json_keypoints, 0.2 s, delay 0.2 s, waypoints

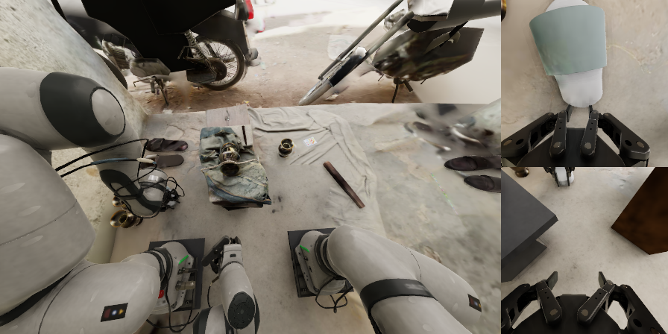R 30 100 87, 33 23 -91, 64 -77 4, 89. L 257 390 24, -13 -20 -97, 73 -68 5, 40. Camera 97 5 864, 40 -7 -91, -7 -100 5
{"right": {"points": [-9.3, 72.0, 196.2, -4.5, 141.7, 84.6, 65.3, 58.5, 88.5]}, "left": {"points": [272.2, 414.3, 140.8, 278.8, 369.3, 25.8, 234.9, 410.4, 22.9]}}

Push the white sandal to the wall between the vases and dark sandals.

{"right": {"points": [-9.9, 71.7, 196.1, -4.9, 141.5, 84.4, 65.3, 58.4, 88.7]}, "left": {"points": [283.8, 424.9, 141.6, 292.7, 384.0, 25.2, 247.2, 423.4, 23.4]}}
